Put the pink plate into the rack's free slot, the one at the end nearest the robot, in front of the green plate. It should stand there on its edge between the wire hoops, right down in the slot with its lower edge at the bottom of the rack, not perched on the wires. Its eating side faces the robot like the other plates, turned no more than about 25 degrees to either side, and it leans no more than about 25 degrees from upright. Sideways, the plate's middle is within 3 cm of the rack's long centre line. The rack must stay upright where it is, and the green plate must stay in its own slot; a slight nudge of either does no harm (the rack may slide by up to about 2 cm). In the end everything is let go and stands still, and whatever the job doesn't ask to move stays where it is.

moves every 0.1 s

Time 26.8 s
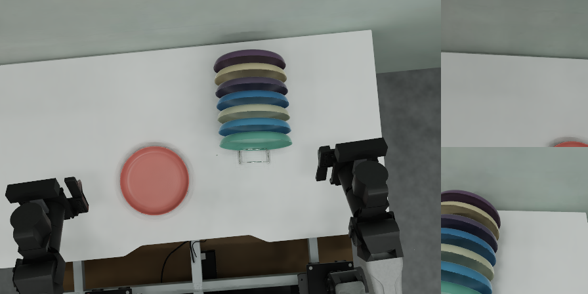C587 R565770266490563577599502512073 L413771249490564576599502512074

L502507497497499497462
L503515494495497494462
L507529488490495488475
L509542483485493484500
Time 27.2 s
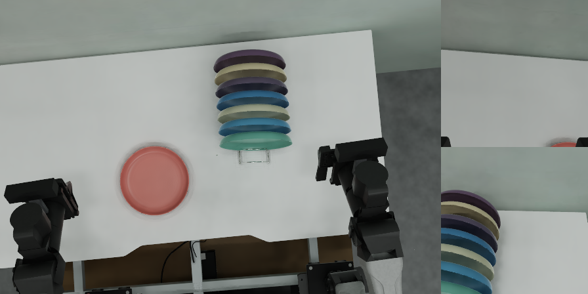C587 R565770266490563577599502512073 L414772249490565576599498514032

L508542483485494486510
L510548481483494484500
L512551480482494483500
L511545482484494485500
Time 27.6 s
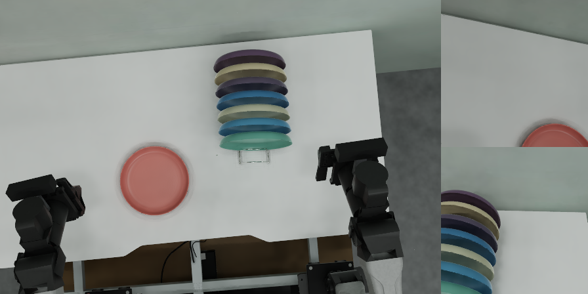C587 R565770266490563577599502512073 L416782245495574567597488520035

L513549481483494484500
L514550481483494483500
L512545483485494485500
L513547484485494484500
